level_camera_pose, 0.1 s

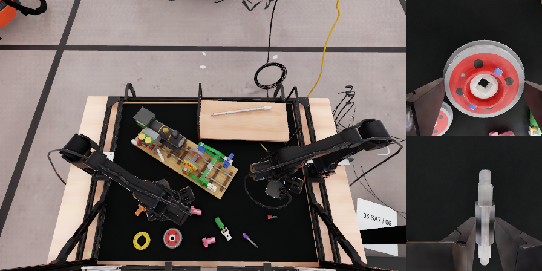R 271 965 220, 7 98 -16, -91 13 40, 16. L -110 963 142, 23 97 7, 89 -24 38, 68. Camera 1043, -1 91 41, 100 1 0
R568741305507598484409513540016 L473741285523597507589476538068

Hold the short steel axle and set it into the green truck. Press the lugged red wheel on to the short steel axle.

R567740304508598480412517544000 L475739285529595508589470536055
